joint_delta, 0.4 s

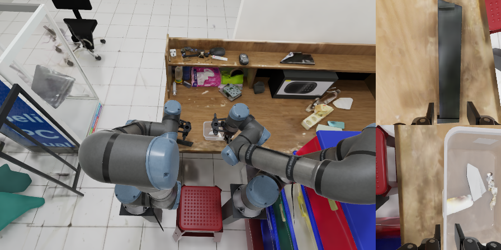R joints -46 -74 -148 -42 84 -46, 326 -174 63, 14 0 -99, 99 0 14, 21. L joints -94 -88 -143 -37 95 98, 329 131 32, 4 8 -100, -97 22 -2, 43. Camera -191 44 1034, 52 -1 -86, 2 -100 2

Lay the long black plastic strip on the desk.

R498594576332502499555 L501605558340499503544
